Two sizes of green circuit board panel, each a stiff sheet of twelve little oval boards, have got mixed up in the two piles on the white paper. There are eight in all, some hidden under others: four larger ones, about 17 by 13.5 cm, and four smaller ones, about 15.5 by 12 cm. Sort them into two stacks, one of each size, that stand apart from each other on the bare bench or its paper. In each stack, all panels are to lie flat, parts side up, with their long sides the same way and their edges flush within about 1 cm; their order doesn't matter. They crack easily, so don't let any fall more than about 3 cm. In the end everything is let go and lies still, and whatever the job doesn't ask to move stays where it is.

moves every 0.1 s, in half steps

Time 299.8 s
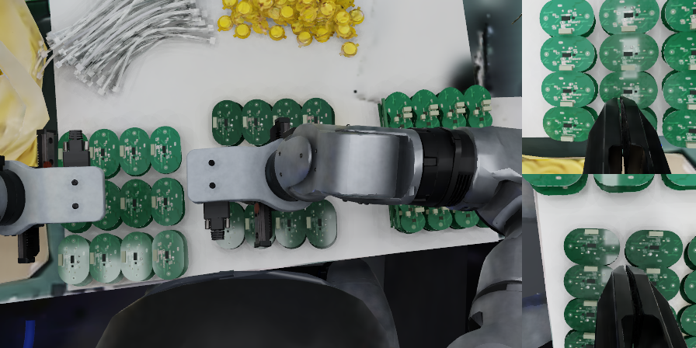C581 R495670273459591496495503600000e551624270 L457668271542590512506511401000e421597234

R468490504e473492514 L467504492
R470492504e477488514 L469504492
R470492498 L469504492
R472496494 L471504492500500502500
R472492496 L472504492
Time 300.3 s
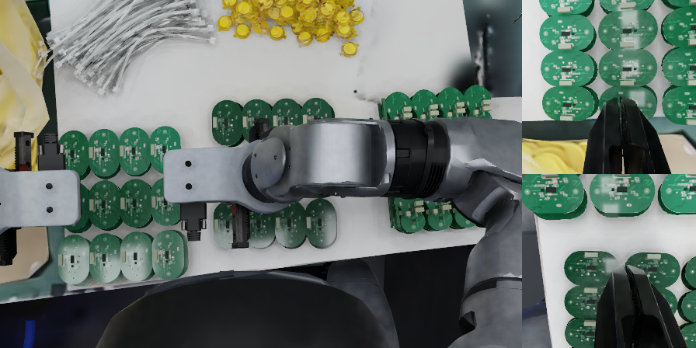C581 R490670273459591496496502600000e547623272 L452668271543589513505512401000e421596232

R476492500 L475506490
R478492500 L476506492
R478490502e485482513 L477506490
R478490502e487478513 L476504492
R478492498 L479504490
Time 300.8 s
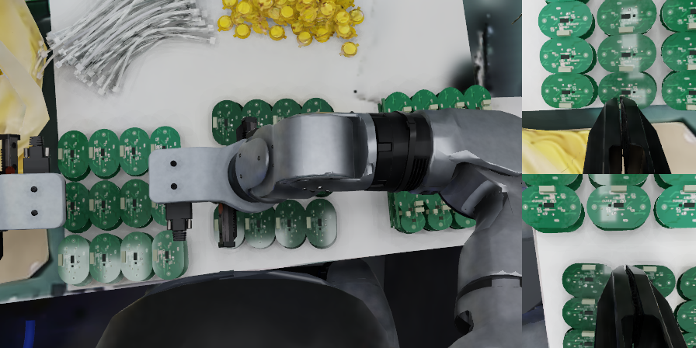C581 R487670273459591497496501600000e544622273 L449668270543589513504512401000e421595231

R482496495 L481504491
R480492497 L481506491
R480490499 L481506491
R480490499 L480506493
R482492501e489484509 L481504491
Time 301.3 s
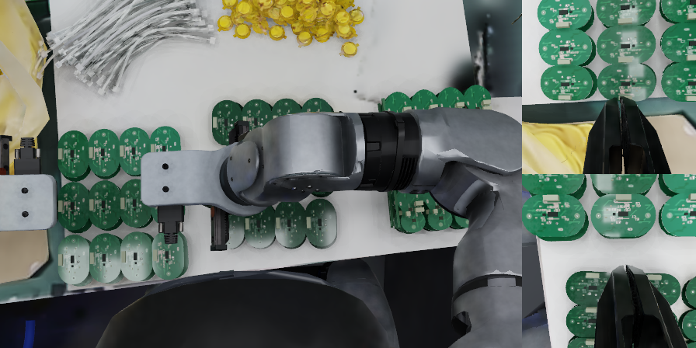C581 R485670273459591497496502600000e542622274 L447668270543589513504512401000e421595231

R482492501e489480511 L481504491
R480492497 L481504491500498502500
R482494495 L481506491
R482492497 L480506493
R480490499 L480504493
